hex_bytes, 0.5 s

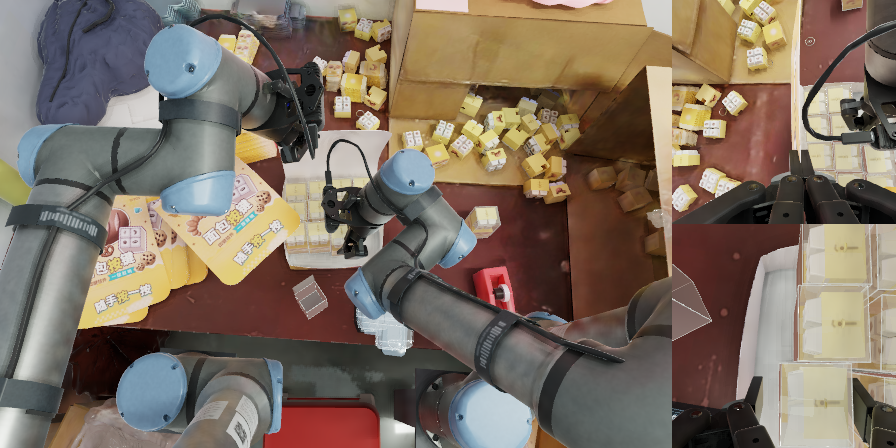R 20 890 310, -34 94 -4, -10 0 100, 58. L -35 628 403, 41 87 28, 5 28 -96, 1. Camera 968, 1 93 36, 100 -1 0

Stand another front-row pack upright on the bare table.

7FB7F681080080080063E800800800800800800FFF
